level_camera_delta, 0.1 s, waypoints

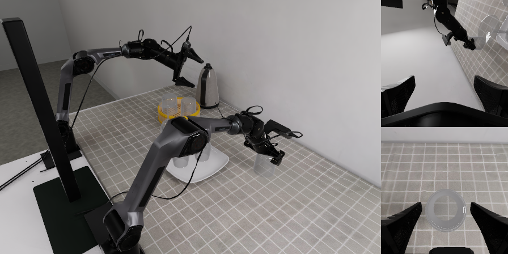R 290 600 735, 45 82 34, 60 0 -80, 100. L 22 356 930, 84 30 -44, -30 95 8, 100. Camera 684, 0 54 84, 100 -1 0

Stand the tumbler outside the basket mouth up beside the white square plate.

R502505501500501499494 L499500500501500500500
